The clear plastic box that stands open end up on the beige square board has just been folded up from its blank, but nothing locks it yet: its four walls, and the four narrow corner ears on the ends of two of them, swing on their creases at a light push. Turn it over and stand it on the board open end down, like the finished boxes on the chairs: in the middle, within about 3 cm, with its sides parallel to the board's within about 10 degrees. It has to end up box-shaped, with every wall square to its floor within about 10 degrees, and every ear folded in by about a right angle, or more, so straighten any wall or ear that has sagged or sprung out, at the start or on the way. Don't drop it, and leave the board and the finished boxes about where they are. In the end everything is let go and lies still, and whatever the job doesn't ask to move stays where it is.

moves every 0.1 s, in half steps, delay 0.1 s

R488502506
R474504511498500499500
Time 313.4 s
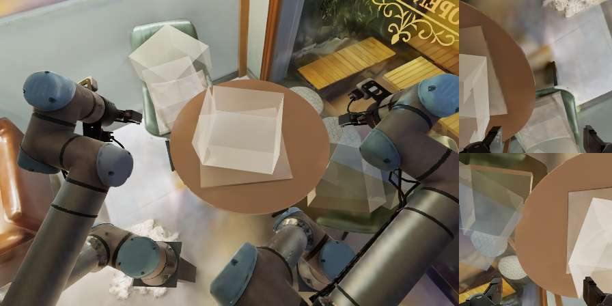C560 R592649365501588547400500502088 L412650371502589546400500505088

R437510527496502499500
R403516542493502500500
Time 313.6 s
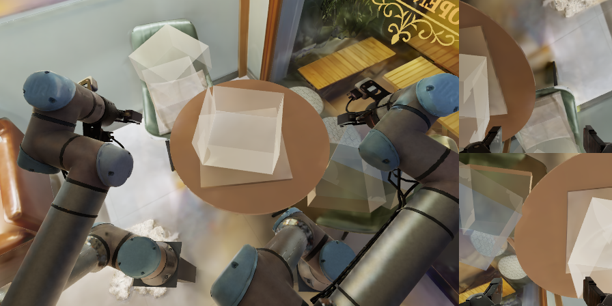C560 R590649365501588547400500502088 L412650371502589546400500505088

R361522560488504499500
R330528572487504498500
